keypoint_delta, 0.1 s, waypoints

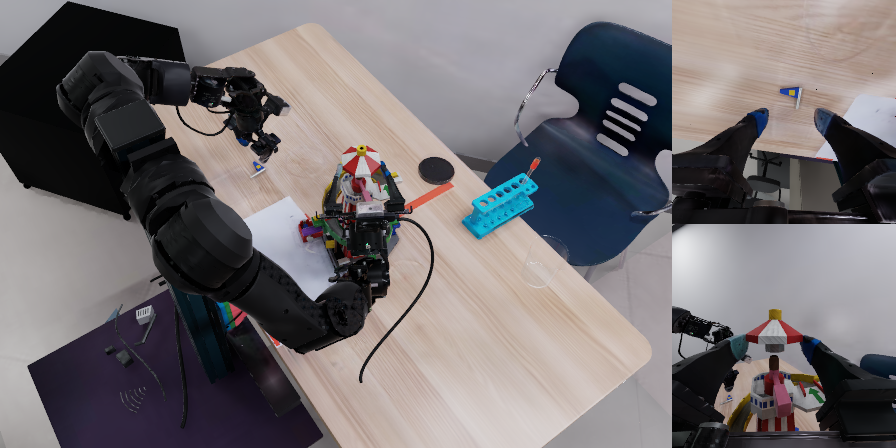R 51 820 695, -7 -51 86, 100 0 8, 66. L -170 1035 915, -1 100 5, 68 4 -74, 56. Camera 1094, 1 82 57, 100 -1 0

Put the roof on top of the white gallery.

R500500499539501505458501498 L500501499504499498498499505
